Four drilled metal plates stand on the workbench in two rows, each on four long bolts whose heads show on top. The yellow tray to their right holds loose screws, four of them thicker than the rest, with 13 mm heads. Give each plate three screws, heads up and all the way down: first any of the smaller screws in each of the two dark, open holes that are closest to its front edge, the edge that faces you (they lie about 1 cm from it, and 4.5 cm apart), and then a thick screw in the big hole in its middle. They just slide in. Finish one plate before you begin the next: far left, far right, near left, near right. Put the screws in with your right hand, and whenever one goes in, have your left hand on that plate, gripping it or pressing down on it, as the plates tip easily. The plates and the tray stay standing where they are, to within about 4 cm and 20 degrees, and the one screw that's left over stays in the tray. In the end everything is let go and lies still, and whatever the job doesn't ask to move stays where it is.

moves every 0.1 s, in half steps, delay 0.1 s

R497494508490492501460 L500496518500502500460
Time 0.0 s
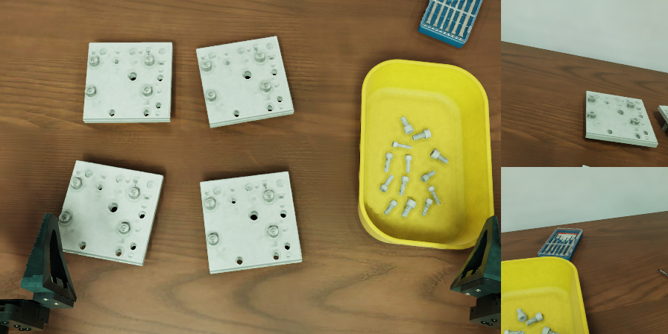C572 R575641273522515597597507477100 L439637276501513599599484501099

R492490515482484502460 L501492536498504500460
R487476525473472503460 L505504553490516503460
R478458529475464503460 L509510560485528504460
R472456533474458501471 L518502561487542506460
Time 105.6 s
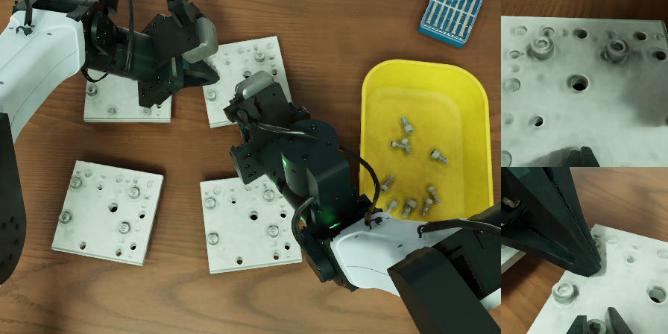C572 R498670320449540576583501555009 L491672332579562506512494401000

R499530496 L491532491493498507500
R499530496 L491532491493498507500
R498526498 L491532491493498507500
R498522498498500500500 L491532491493498507500
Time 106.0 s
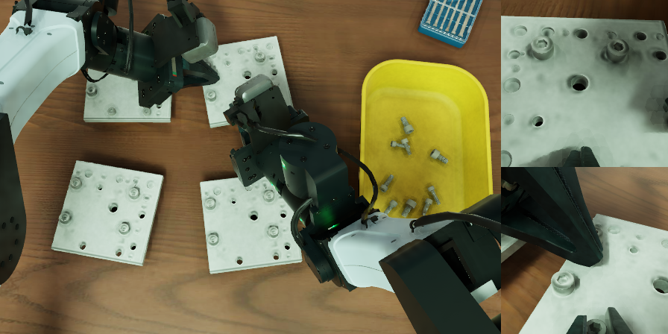C572 R498671320449540576583501555009 L491672332579562506512494401000

R498520498 L491532491493498507500
R501520496494500497500 L491532491493498507500
R501520494492500497500 L491532491493498507500
R501520494494500497500 L491532491493498507500
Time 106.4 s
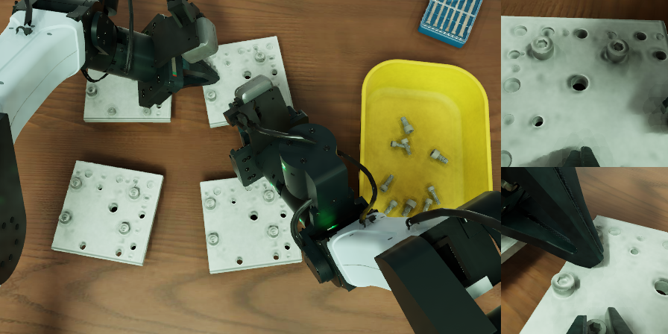C572 R498672320449540576583501555009 L491672332579561506512494401000

R501516496 L491532491493498507500
R501514496 L491532491493498507500
R500510498 L491530493495498507500
R500506498 L491530493495498507500
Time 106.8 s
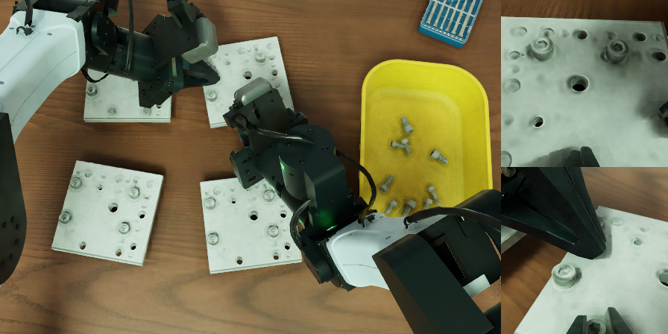C572 R498673320449541576583501555009 L491672332579561506512494401000

R500506498 L491530491495498507500
R500506498 L491530491495498507500
R498506498 L491530491495498507500
R500506498 L491530491495498507500
R498504498 L491530491495498507500
R498504498 L491530491495498507500
R498504498 L491530491495498507500
R500504498 L491530491495498507500
R500504498 L491530491495498507500
L491530491495498507500
L491530491495498507500
L491530491495498507500
L491530491493498507500
L491530491495498507500
L491530493495498507500
R500502500500500500514 L491530491495498507500
R500500500500500500507 L491530491495498507500
R499482504506500503500 L491530491493498507500
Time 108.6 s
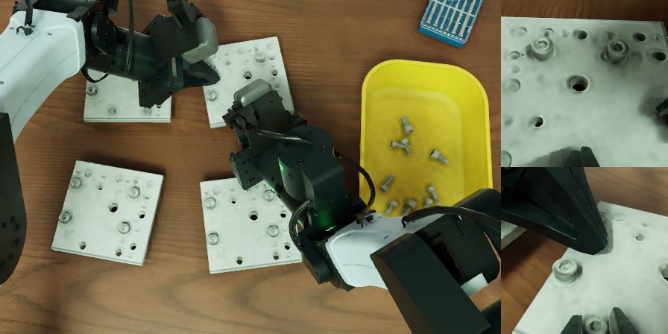C572 R497674320448541575583502556019 L491672332579561506512494401000

R501464510509502505500 L491530491493498507500
R498440512515500508500 L491530493495498507500
R496414516521500511500 L491530493495498507500
R507396511511502505500 L491530491495498507500
R517378508504502501500 L491530491495498507500
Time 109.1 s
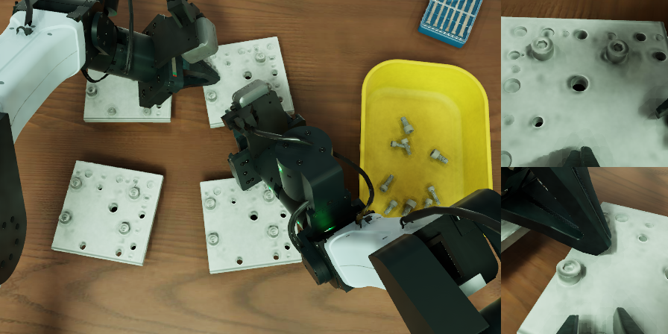C572 R498673319449544574583502555016 L491672332579561506512494401000

R538366503499504496500 L491530491495498507500
R552366501495504493500 L491530491495498507500
R547382514504504497500 L491530491495498507500
R552392517506504497500 L491530491493498507500
